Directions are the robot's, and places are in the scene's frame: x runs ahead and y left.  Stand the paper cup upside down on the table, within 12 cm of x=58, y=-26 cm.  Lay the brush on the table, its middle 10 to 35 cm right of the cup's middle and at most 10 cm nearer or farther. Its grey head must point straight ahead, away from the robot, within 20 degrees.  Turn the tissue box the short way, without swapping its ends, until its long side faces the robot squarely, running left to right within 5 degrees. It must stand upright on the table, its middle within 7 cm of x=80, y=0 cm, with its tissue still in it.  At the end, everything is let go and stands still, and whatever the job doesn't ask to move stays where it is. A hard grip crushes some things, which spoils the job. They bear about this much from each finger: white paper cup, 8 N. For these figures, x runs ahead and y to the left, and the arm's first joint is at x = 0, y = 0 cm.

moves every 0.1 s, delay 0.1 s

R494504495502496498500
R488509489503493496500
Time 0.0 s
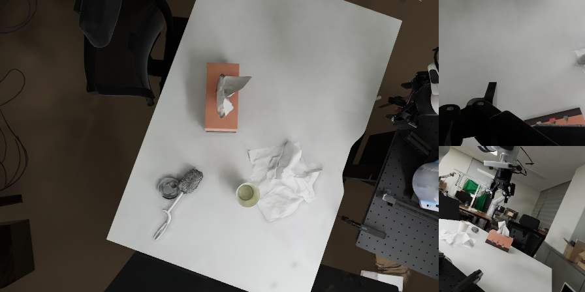C587 R621723289486598515457507410089e723635209

R474519477507484490500
R463528468511477486500
R454535462514471484500
R450539460515470483500
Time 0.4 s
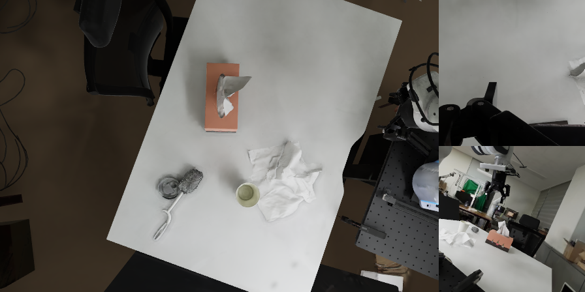C587 R614728282492598519473517405089e719632212

R449540461515470482500
R447538462515470482500
R443535463514470482500
R440535462513470482500
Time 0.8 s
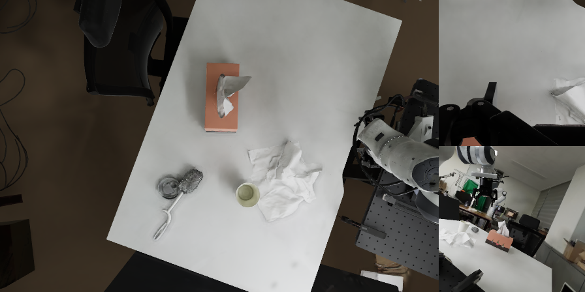C587 R602739268502594534510534406089e704626217

R439536461513470482500
R439537460513470482500
R440537459513471481500
R440536459513472481500
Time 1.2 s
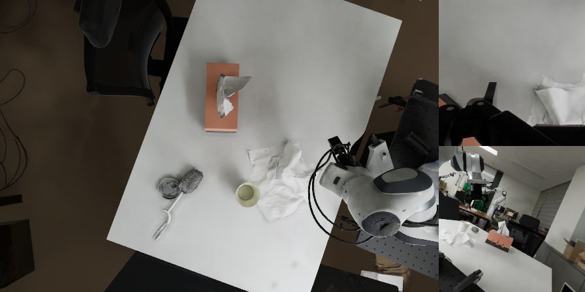C587 R587749256504587549546542422089e682624222

R439536459513472481500
R439537459514472482500
R439538458514472482500
R439539457514472482500
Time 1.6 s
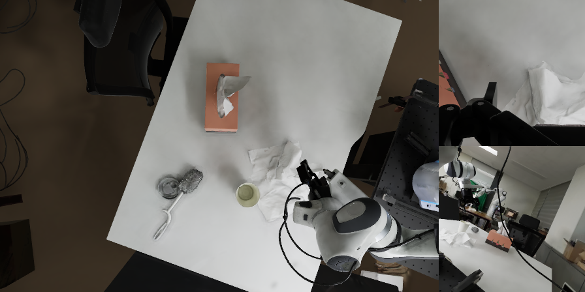C587 R572759243502578563575540448089e657629226

R438538457514471481500
R438538457514470480500
R438538457514470480500
R438537458515470480500
